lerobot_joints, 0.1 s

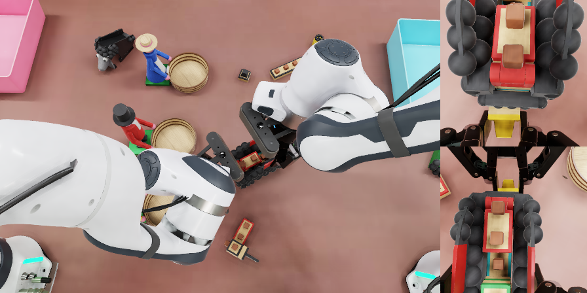R joints -3 16 55 -137 4 152 -73, 289 -89 119, -13 22 -97, 86 52 1, 73. L joints -75 30 -1 -118 -133 190 119, 236 14 46, 23 -37 -90, -85 -52 0, 31. Camera -4 -1 896, 36 3 -93, 3 -100 -2
{"right_j1.pos": -3.4, "right_j2.pos": 16.0, "right_j3.pos": 54.9, "right_j4.pos": -137.4, "right_j5.pos": 3.5, "right_j6.pos": 151.8, "right_j7.pos": -73.2, "right_grip.pos": 84, "left_j1.pos": -75.4, "left_j2.pos": 30.2, "left_j3.pos": -1.2, "left_j4.pos": -118.1, "left_j5.pos": -133.5, "left_j6.pos": 190.3, "left_j7.pos": 118.5, "left_grip.pos": 35}

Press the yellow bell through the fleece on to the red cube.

{"right_j1.pos": -3.4, "right_j2.pos": 16.0, "right_j3.pos": 54.9, "right_j4.pos": -137.4, "right_j5.pos": 3.5, "right_j6.pos": 151.8, "right_j7.pos": -73.2, "right_grip.pos": 37, "left_j1.pos": -74.7, "left_j2.pos": 31.0, "left_j3.pos": -2.6, "left_j4.pos": -117.0, "left_j5.pos": -133.0, "left_j6.pos": 191.2, "left_j7.pos": 118.8, "left_grip.pos": 0}
